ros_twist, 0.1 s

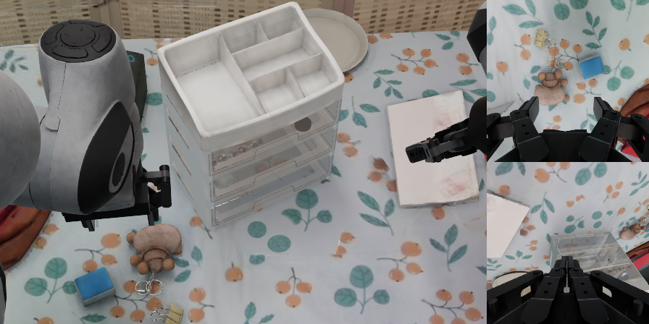R 488 -245 195, 34 53 -78, -57 78 28, 2. L 440 137 136, 6 1 -100, -8 100 0, 67. Camera -121 2 965, 61 -2 -79, -4 -100 0

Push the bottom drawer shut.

right_twist: {linear: {x: 0.000, y: 0.000, z: 0.000}, angular: {x: 0.00, y: 0.00, z: 0.04}}
right_gripper: {position: 0.000}
left_twist: {linear: {x: 0.000, y: 0.000, z: 0.000}, angular: {x: 0.00, y: 0.00, z: 0.00}}
left_gripper: {position: 0.067}
